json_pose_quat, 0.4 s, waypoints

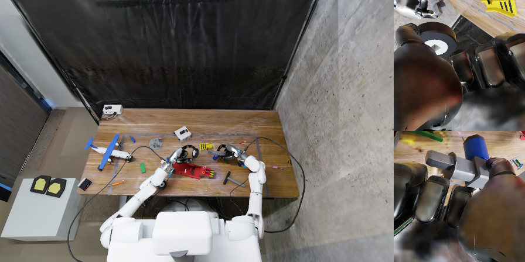R 538 -208 113, -4 75 -66, -99 7 14, 27, tips -27 -143 238, -27 -181 240, -7 -144 142, 13 -146 138, 32 -150 128. L 512 -41 168, 4 -98 -20, 100 6 -7, 60, tips -39 135 234, -41 209 235, -12 152 144, 5 158 133, 24 162 123. Camera -106 -29 1373, 55 -2 -83, -2 -100 2
{"right": {"position": [0.538, -0.208, 0.113], "rotation": [0.258, -0.599, 0.685, 0.325], "gripper": 0.027, "thumb": [-0.027, -0.143, 0.238], "index": [-0.027, -0.181, 0.240], "middle": [-0.007, -0.144, 0.142], "ring": [0.013, -0.146, 0.138], "little": [0.032, -0.150, 0.128]}, "left": {"position": [0.512, -0.041, 0.168], "rotation": [0.442, 0.516, 0.578, -0.452], "gripper": 0.060, "thumb": [-0.039, 0.135, 0.234], "index": [-0.041, 0.209, 0.235], "middle": [-0.012, 0.152, 0.144], "ring": [0.005, 0.158, 0.133], "little": [0.024, 0.162, 0.123]}}

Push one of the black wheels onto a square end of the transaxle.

{"right": {"position": [0.530, -0.185, 0.113], "rotation": [0.282, -0.614, 0.651, 0.346], "gripper": 0.000}, "left": {"position": [0.512, -0.041, 0.169], "rotation": [0.443, 0.515, 0.578, -0.452], "gripper": 0.017}}
